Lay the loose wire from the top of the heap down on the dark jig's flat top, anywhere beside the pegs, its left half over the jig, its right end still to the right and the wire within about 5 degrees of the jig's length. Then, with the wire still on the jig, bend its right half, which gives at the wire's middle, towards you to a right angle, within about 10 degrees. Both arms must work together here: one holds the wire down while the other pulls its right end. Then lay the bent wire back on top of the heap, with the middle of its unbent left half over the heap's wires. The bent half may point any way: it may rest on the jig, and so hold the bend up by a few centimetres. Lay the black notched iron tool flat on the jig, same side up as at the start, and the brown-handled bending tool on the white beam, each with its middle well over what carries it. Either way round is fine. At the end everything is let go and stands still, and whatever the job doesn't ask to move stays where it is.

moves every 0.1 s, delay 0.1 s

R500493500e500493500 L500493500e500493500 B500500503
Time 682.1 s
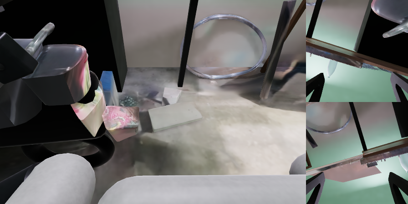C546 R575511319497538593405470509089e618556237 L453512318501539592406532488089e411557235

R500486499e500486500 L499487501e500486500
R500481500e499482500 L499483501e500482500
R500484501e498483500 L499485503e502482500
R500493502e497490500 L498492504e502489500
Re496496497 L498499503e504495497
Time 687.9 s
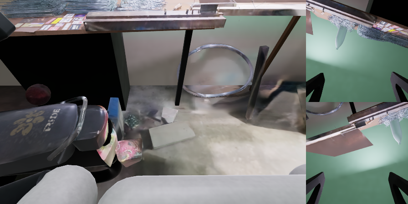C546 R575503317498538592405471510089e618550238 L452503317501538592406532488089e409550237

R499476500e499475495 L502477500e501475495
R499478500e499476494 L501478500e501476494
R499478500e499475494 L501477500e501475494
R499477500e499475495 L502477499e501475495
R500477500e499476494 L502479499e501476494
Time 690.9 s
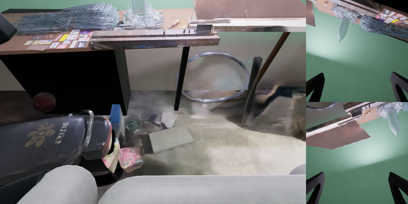C546 R576502317496537593405469508089e618553235 L454502317503537593406533490089e412553234

R519540499502498511500 L482539498503502490500
R523550499502498513500 L478550498503503488500
R526555498503498514500e469564472 L475555497503503486500e532564471
R526554497503498515500e462565483 L474554496504502485500e538565482
R523546496506497515500 L477545494507503486500
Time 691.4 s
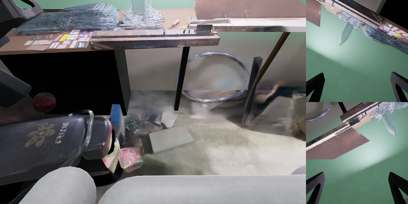C546 R586527317483532593414450501089e608574222 L444527318516532593415553497089e423574221

R524545495506498515500 L476545493507503486500
R522552499505497515500 L478552498505503485500
R520550500505497515500 L481550500506503485500
R516547509505496517500 L485545510506504484500
R513543517506496518500 L488541518506504483500
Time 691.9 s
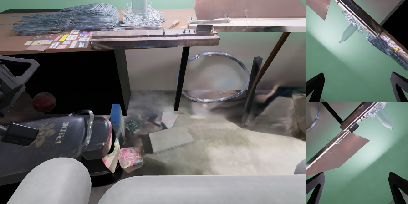C546 R596552318471519594429430492089e589596221 L434553318528517594431572508089e442596220

R508533526500501516494 L493531526500498484493
R503524530494506514494 L497523531493493486493
R495518539489508512489 L505517540489492488487
R490518544488507512493 L512516545488494488492e495503518
R487512549488507511488 L514510550488493489488e493503528
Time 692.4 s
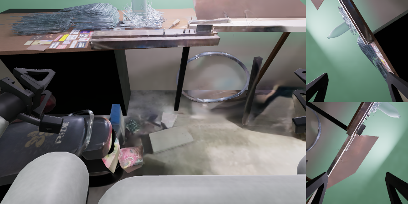C546 R597566336474520594451413505076e583603230 L433567336525521595452587494074e447602228

R486507553488507510492 L514503553489493489493
R483503554489506510488e507501539 L515502554490493490488
R484502554489507510493e504500543 L515502554489493490493
R486501553490508511489 L515501553489493489488
R488501553490508511493 L514500552490492489492
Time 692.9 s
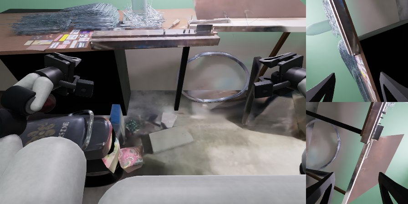C546 R590571363480536591471409530058e586603245 L441571363520535592474592470057e444602245

R488500547489508512488 L515499546489492489488
R487496541489508512492 L520496539489492488492
R487492529489507510489 L521492528488492490490
R488491521488506509493 L523491520487493492494
R490490511485504503491 L520489511485495497493
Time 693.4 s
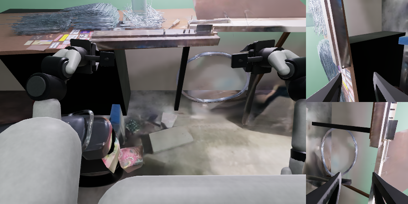C546 R584572380484552584493415552039e587599264 L451572381515552584495585448039e444599264

R491490506483502499495 L520489506483496500500
R493488501483501497492 L518488501483496501494
R494488499482501497495 L521487499483497501500
R493488495482501496492e527466519 L521486496482496502494e468456525
R493486493482501496495e550446510 L523486494482496502500e439423520
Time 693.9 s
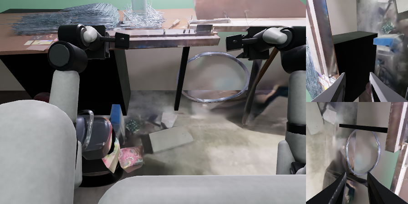C546 R580569381488576564494435576027e593585275 L463569381511576564501564423031e440584278

R495485488482501495491 L519483489483496504494
R499484486482502494494 L514480488483495505500
R498482484482501495492e540411502 L518478487483496504493e483402518
R499481484482502495495e525410502 L518476487483496504500
R501478485483502495493 L519473490485495503494
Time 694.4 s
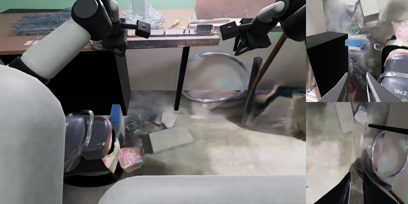C546 R576566373493594533492467594014e611552278 L475565374505594534503534406021e426545287

R498475487484502496500 L524474489485496502500
R496477486484502496500e489424502 L528476487484497501494
R495475485484501496500 L529475487484497501500
R496473490489501497492 L525477490488498501495
R494475494492500498492 L522481492491499501500
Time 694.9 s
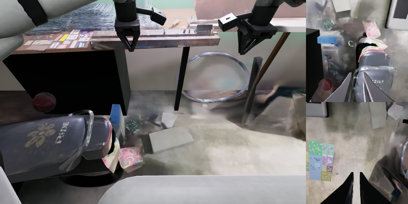C546 R576559366499600504496496600001e609520279 L485558367500600506509506401013e436516292

R491486496495499499500 L514489495495500501500e520476501
R493492499 L506496498e510488500
R495497500 L504497500
R497499499 L502499501
R497500499 L502500501
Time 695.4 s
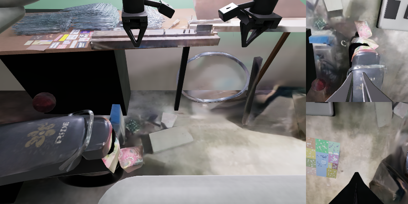C546 R574556365500600501495499600000e605512279 L488555366500600501510501401012e442508292

R497500499 L502500501
R497500499
R498499499
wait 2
B505499500
B510498500
B514498500
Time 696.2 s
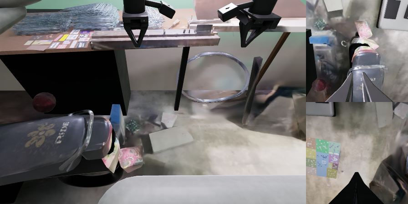C546 R574556365500600500495500600000e605512281 L489556366500600501510501401012e443508293

B518497500
B519497500
B519496500
B519496500
B519496500
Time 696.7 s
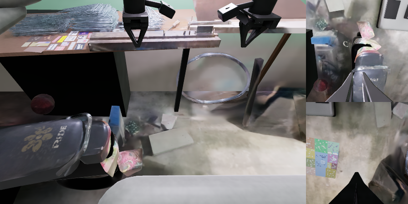C546 R574556367500600500494500600000e606512282 L488555367500600501511501401012e444508292

B519496500
B519496500
B519496500
B519496500
B519497500
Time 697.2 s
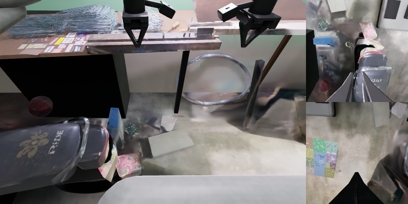C546 R570560365500600500494500600000e602516280 L485560366500600501511501401012e440512292

B519497500
B519497500
B519496500
B519496500
B519496500
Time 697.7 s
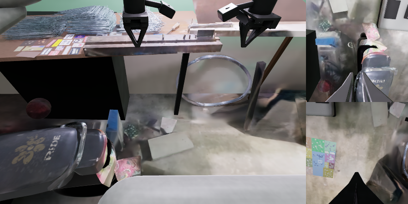C546 R572557364500600500496500600000e602513279 L486557366500600501509501400012e440509293

B519496500
B519496500
B519496500
B519496500
B519497500
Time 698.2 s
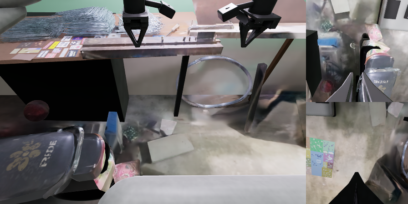C546 R571559366500600500495500600000e603515281 L486559367500600501510501401012e440511293

B519497500
B519497500
B519496500
B519496500
B519496500
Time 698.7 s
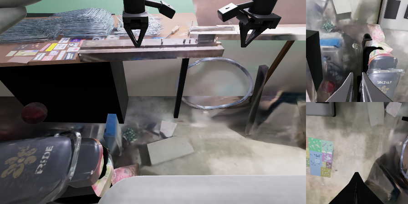C546 R576556368500600500494500600000e608512283 L491556368500600501511501401012e445508294

B519496500
B519496500
B519496500
B519496500
B519497500
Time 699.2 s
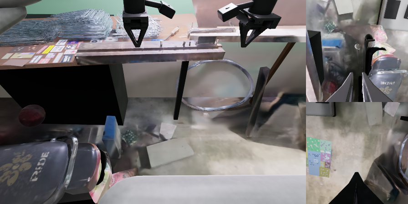C546 R574556364500600500495500600000e605512279 L489556366500600501510501401012e443508292

B519497500
B519497500
B519496500
B519496500
B519496500
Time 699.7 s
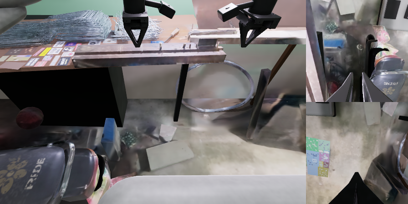C546 R573554372500600500494500600000e605509287 L488553372500600501511501401012e443506298

B519496500
B519496500
B519496500
B519497500
B519497500
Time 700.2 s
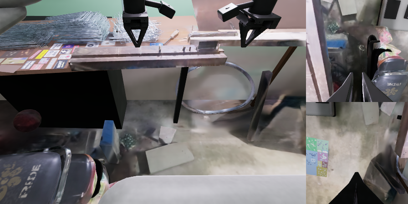C546 R570557368500600500494500600000e602512283 L484556368500600501511501401012e439508294

B519497500
B519496500
B519496500
B519496500
B519496500
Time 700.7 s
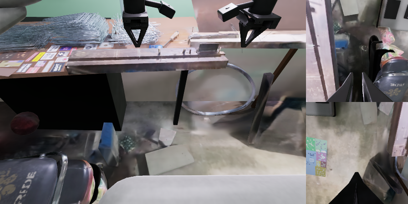C546 R573558368500600500495500600000e604514283 L488558369500600501510501401012e442510295

B519496500
B519496500
B519497500
B519497500
B519497500
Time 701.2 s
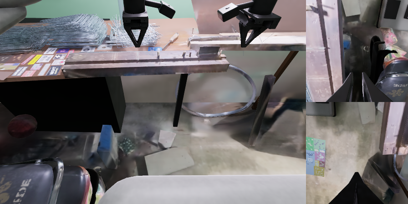C546 R574556368500600500495500600000e605512282 L489556369500600501510501400012e443508295

B519496500
B519496500
B519496500
B519496500
B519496500
